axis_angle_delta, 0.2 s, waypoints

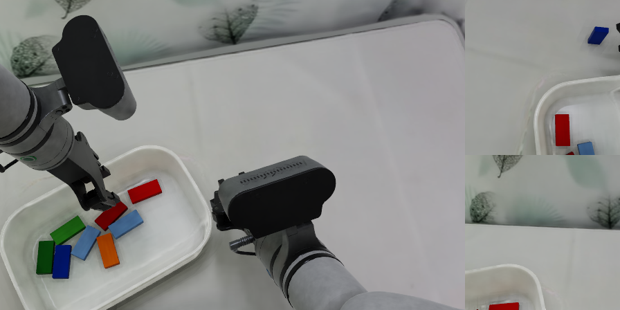R 403 -4 88, 73 24 -65, 26 -96 -6, 20. L 418 151 102, 6 -20 -98, -96 -28 0, 30. Camera 139 33 747, 42 -5 -91, -13 -99 0

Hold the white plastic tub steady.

right position: -0.5 2.8 0.4; rotation: 0.44 0.16 0.88 6.7; gripper: 2.1
left position: 0.0 0.0 0.0; gripper: 3.0
